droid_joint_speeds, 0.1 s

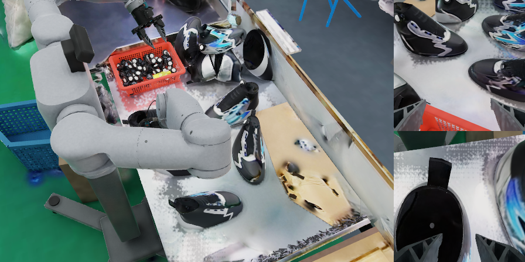R joints 9 -59 -35 -122 5 6 46, 228 -6 121, -12 24 -96, 23 95 21, 29. L joints 5 5 10 -88 -51 -2 -70, 349 368 233, 28 -69 -67, -93 -38 0, 57. Camera 67 -703 1146, 23 54 -81, 92 -38 0

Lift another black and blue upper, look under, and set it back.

[-0.07, -0.06, -0.01, 0.05, -0.02, 0.03, -0.03, 0.65, 0.00, 0.00, 0.00, 0.00, 0.00, 0.00, 0.00, 0.30]
